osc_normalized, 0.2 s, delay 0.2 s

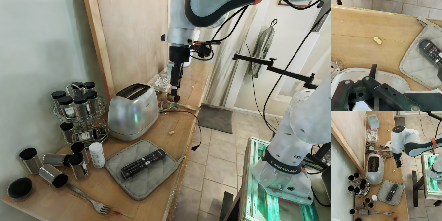R 443 89 520, -6 12 -99, -27 95 13, 88. Camera 236 610 795, 36 -76 -54, -89 -45 5

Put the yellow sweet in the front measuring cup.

[0.007, -0.034, -0.233, -0.034, -0.027, 0.292, -1.00]
